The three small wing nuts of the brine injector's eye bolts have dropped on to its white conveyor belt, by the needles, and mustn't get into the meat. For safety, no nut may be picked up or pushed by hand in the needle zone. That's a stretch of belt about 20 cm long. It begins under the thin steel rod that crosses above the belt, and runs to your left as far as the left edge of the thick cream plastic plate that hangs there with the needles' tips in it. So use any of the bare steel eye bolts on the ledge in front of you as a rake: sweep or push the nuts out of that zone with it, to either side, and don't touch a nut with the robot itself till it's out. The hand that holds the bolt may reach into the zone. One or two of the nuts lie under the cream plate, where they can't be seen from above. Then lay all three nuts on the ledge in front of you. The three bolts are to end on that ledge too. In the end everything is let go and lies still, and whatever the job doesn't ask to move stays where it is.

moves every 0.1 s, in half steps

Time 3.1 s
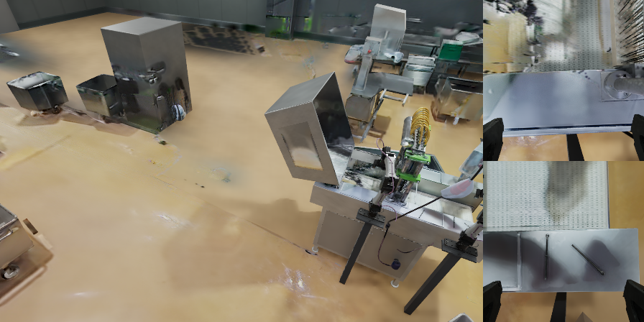C539 R939871586524589540587499450090 L791873678519590539585505447090

R504510505502502495500 L493508483496494501500
R507518508505506491500 L487514467494488502500
R502546510508510488493 L477528432491480504500
R494560511511512485493 L470534404489474504500
R480584510514512481460 L470546378487468505500
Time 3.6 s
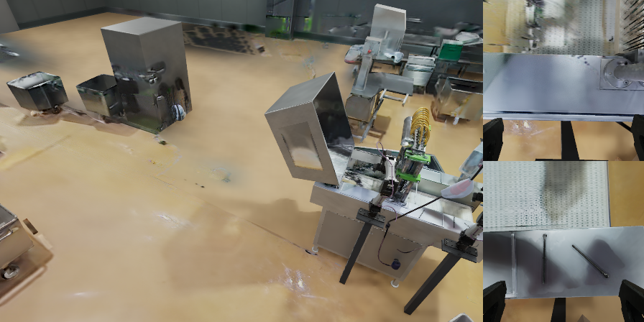C539 R937882587527588539586497448074 L788878668515592536588504454090

R477598513520514479460 L469556366486464503500
R473614513522514480466 L480564376488466503460
R472616516527514481486 L488566390490466502460
R473614513532512483494 L500558420496470500462
R470612512534510484500 L506552439497472499482
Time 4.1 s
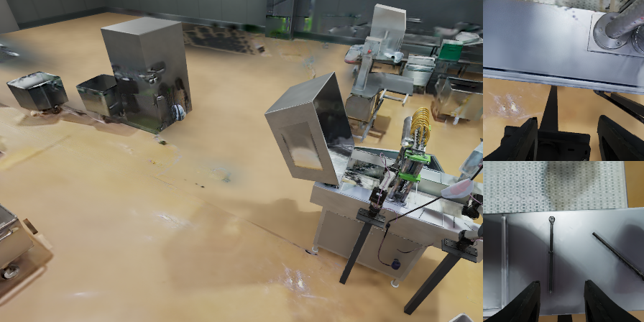C539 R925913584532584543585495447032 L789890644512594532592501461037

R475596508532508487500 L514546460502474495491
R477582507530506488500 L523544467504476494500
R486558503522506491500 L541542473509480490500
R488544498517504493500 L558540479513484484500
R500516504513504495500 L584548479517490478500
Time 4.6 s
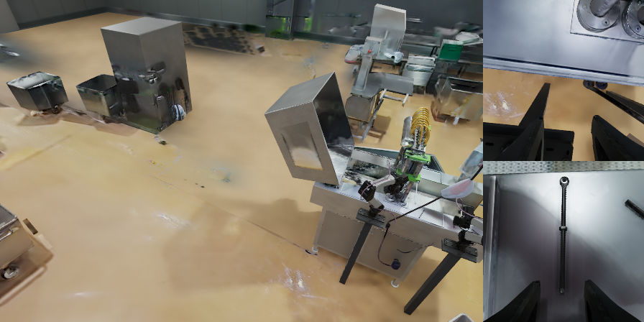C539 R918932580534580550585496448032 L796901634515594532592499460033

R506500509511504496500 L608554478518494475500
R508490510509506496500 L628556476521500477500
R507492508507504497500 L641552475524506473500
R506494504505504496500 L646546478526510472500
R505496502 L644540478525514471500
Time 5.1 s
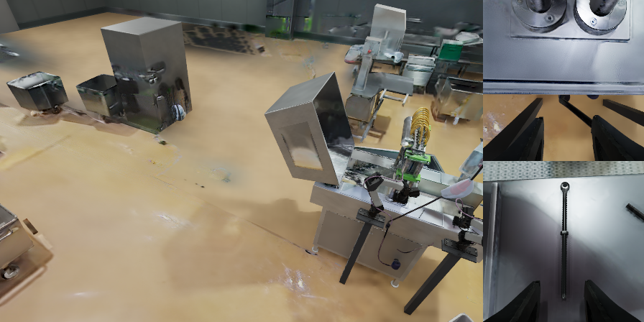C539 R919932581535578552585497447032 L819915626522590539587500451033

R503498501 L647532479527516470500
L649528479527518470500
L654530475528522474500
L658530470531526475500
L655522467529528475500
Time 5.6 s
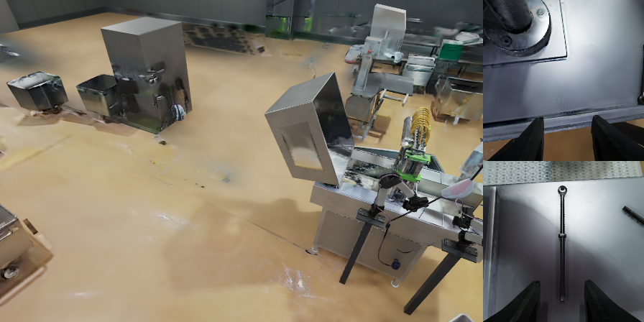C539 R919932582537577553584497446032 L844928619534582546579502438033

L651512467527528476500
L631502473525524477500
L615502475523520482500
L588502482519516488500
L568504486516512491500
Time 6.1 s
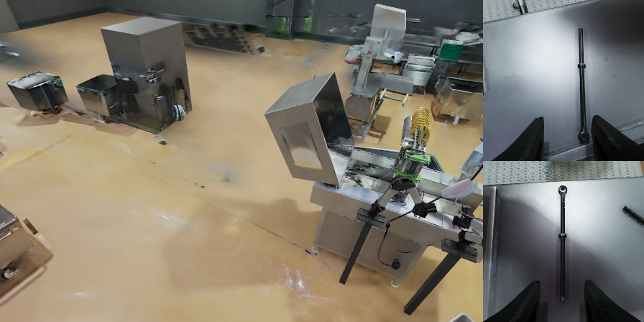C539 R919932582537577553584497446032 L865933613546575548570503428033

L543496494512508493500
L527490498510504494500
L517486500509502494500
L515486500507500497500
L513488499507500497500
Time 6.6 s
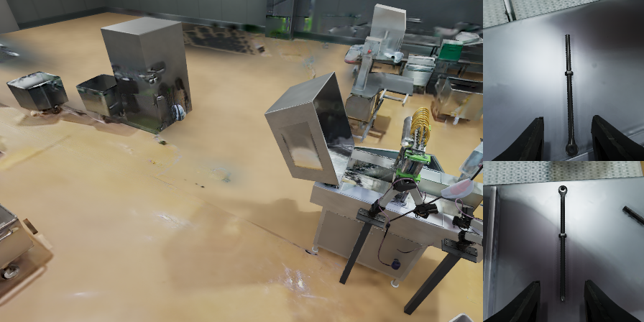C539 R919932582537577553584497446032 L868933612549573549568504427033

L513490499507500497500
L505496502506500500500
hold
hold
hold
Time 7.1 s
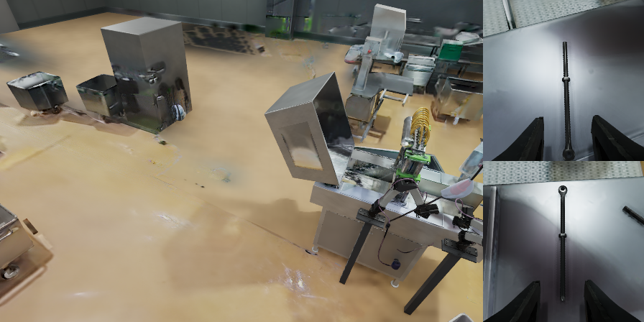C539 R919932582537577553584497446032 L869932612549571551568506427033

hold
hold
hold
R503508507504502500500 L506512500499500496500
R505514517508502499500 L513524499498500494500
R504528516508502499500 L512538502
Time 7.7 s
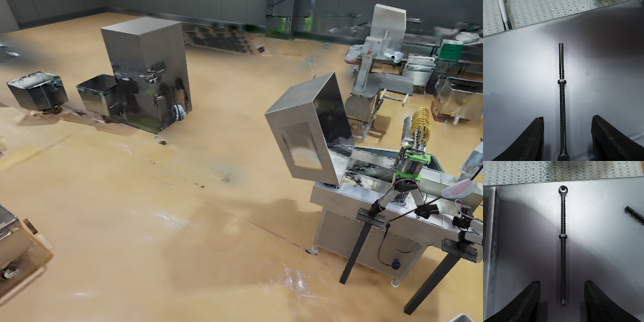C539 R919933582537576554584497446032 L870933612550570551568505427033

R502532516506502500500 L504546505
R503530512506502500500 L496544506
R503522512508502499500 L491542504
R503520507506502498500 L486538503499500503500
R503522501502502499500 L484538504
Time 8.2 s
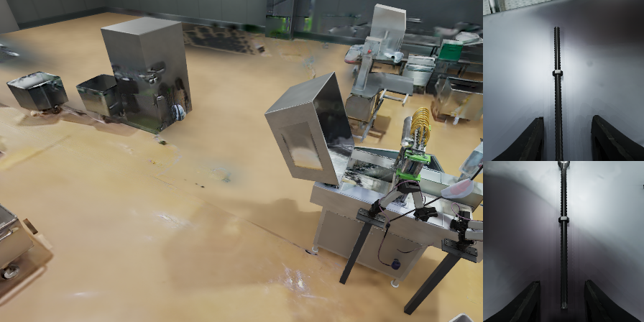C539 R918942582536577553584497446032 L871941612551570550568504426033

R503514501 L484528504
R501510497 L484520504
R499510492496502501485 L483520505499500507484
R497512486493502503485 L482520503499500509484
R495512487493500503475 L482518503499500509475
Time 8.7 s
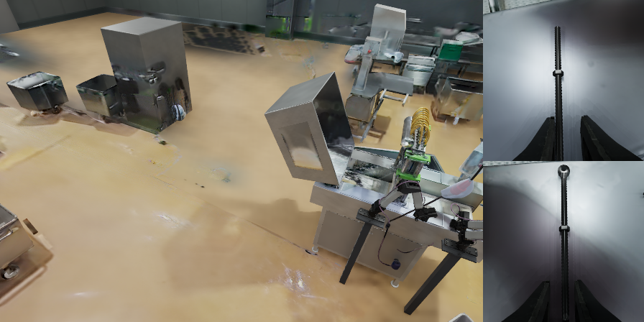C539 R919942583538575554584497445011 L871941612552569551568503427011

R495512487493500503482 L484518502499502507483
R497512488493500503495 L484518502499502507500
R497512488493500503500 L483516500499502507500
R496506480490500502500 L484504502501500508500
R494500474490500502496 L483492505505500507497
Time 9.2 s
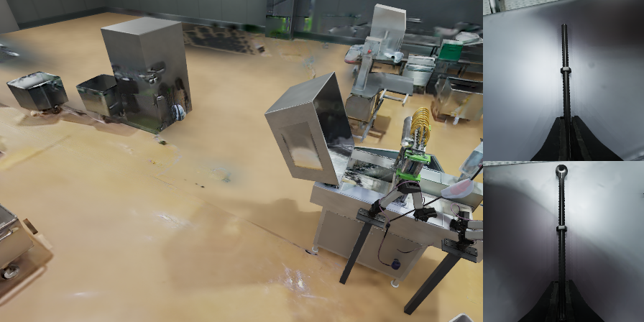C539 R919941582538575554584497445005 L871941612552568551568503427004

R495484478493500499496 L483474505508500503497
R500470483497502497496 L485454506511500500497
R503450501506502493496 L491446504509500496497
R507432519516502491496 L503436501509500490497
R510438526516502491496 L510440498506500487497
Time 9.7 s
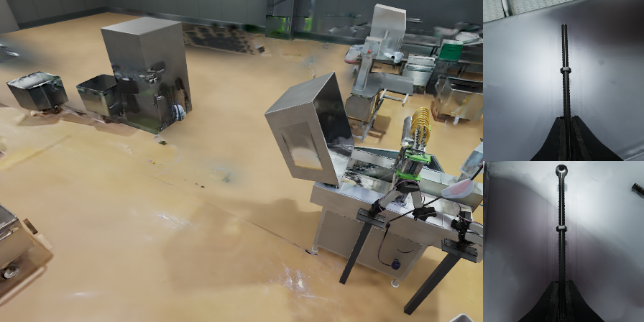C539 R917937579538575554584496446005 L868939613550568553568507427004

R512452523515502494496 L510450498506500487497
R510466520511502496496 L509458501504498490497
R509470518509502496496 L509460501504498490497
R508468520511502496496 L509460501504498490497
R509466522513502495496 L511458500504498488497
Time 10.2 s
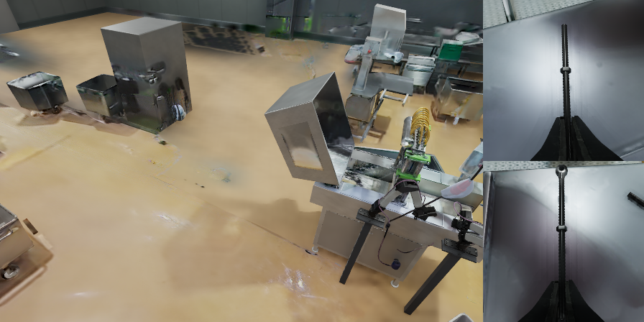C539 R918935580538574555584496446005 L868937613551567554568507427004

R511468522513502495496 L511462500504498488497
R509476518511502496496 L509474501503500492497
R505484513507500497496 L507488501
R504490509 L506496500
R502492506 L506498498
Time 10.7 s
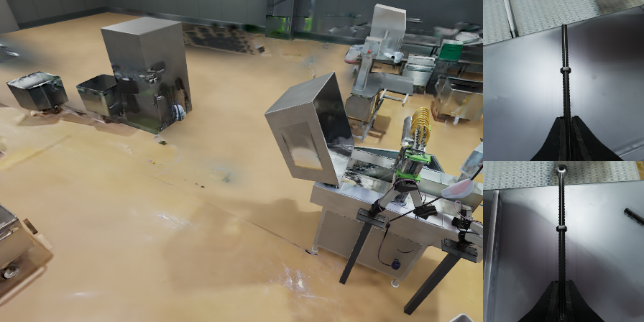C539 R918933582540572557584497445005 L869933613553565555568507427004

R501496504 L506498498
L506498498
L506498498
L504500499
hold
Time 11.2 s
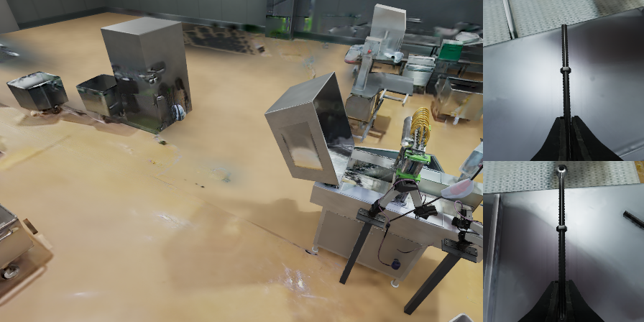C539 R919932582540571558584497445005 L869933613553564555568506427004

hold
hold
hold
R496494512501498502496 L488502496498512512497
R495488524501494504496 L472504494496524523497
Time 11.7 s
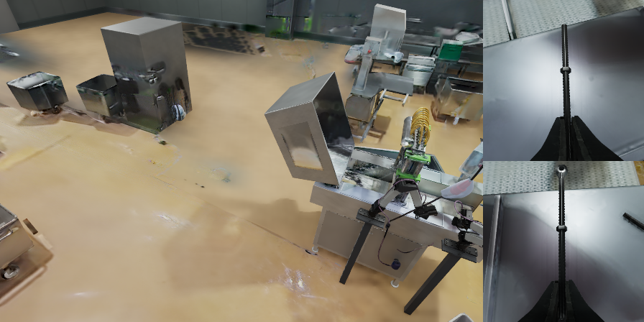C539 R919932582540571558584497445005 L870933613554564555567506426004

R493474548499488507496 L444498499495542536497
R494468565495484509496 L415494504493556548497
R495466595494478511496 L389496515495566552497
R494464619495474515496 L378500513494574554497
R493478639494470517496 L363508508493582552497
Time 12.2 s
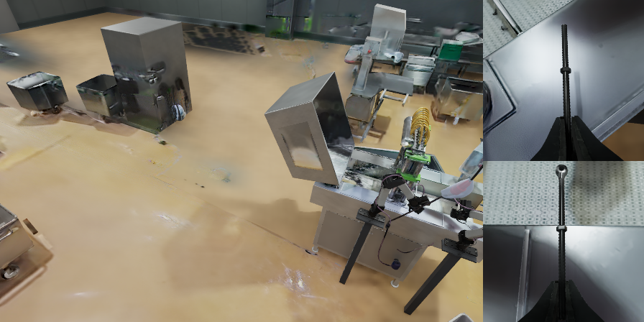C539 R919926596531577556588499453005 L858927614554575538542514411004

R492488650495466519496 L357514504492586551497
R488512656496464521496 L348518503490586545497
R483532656496460523496 L343520501485584538497
R475556651497458525496 L347522501482572531497
R470570646498458527496 L354524496479560523497
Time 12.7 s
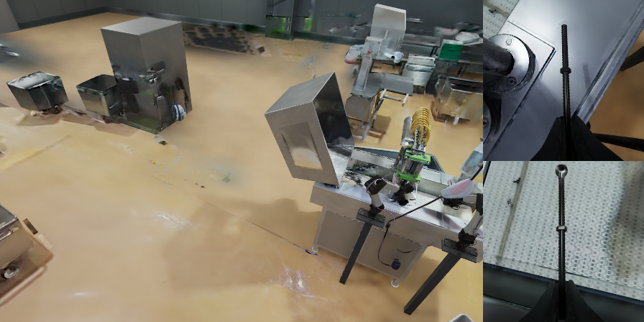C539 R921928630511581558595508471005 L833923622551585516504517402004

R460584637500458528496 L371526490474546517497
R453596629500458528496 L384526484472532511497
R445604609502458527496 L400522478468520506497
R439608594502458527496 L412518475467512503497
R427612577502458527496 L424514477465502499497
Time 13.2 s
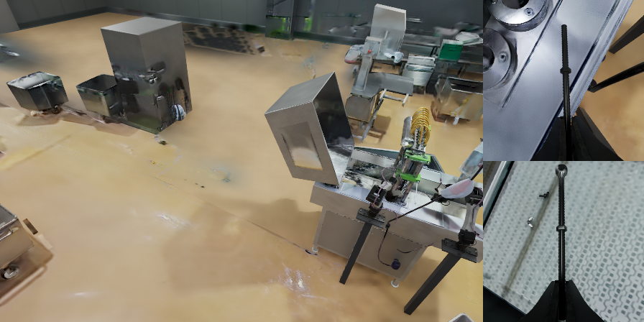C539 R918946659487580559597521492005 L812923630548588507497510401004

R419616567504456526496 L431512478464496495497
R416614549503460523496 L442506485464488491497
R418612533500462522496 L449502492464482486497
R431592515499472518496 L458496508463472483497
R444576505497478514496 L462490524462464481497
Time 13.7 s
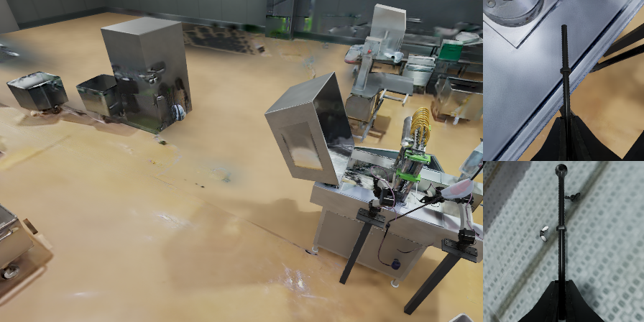C539 R908966673468576557594531513005 L797925636546589504518495402004

R460550492496486510496 L473484552461458479497
R470534489495490509496 L481482570461454477497
R474526484495492509496 L500482591460460475497
R474526483493492509496 L514484604461462477497
R475528480493492509496 L535486619465472477497
